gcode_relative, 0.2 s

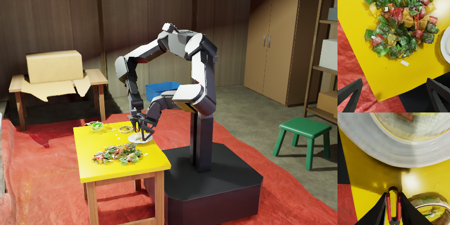R 365 -125 14, 1 0 -100, 100 5 1, 21. L 408 214 131, 30 -14 -94, -43 -90 0, 99. Base. Camera 836 1691 807, -33 -88 -34, -94 35 0

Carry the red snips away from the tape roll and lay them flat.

T1 G91 G1 X0.0 Y0.0 Z0.0 A0.0 B0.0 C0.0 S13.0
T2 G91 G1 X0.0 Y0.0 Z0.0 A0.0 B0.0 C0.0 S100.0
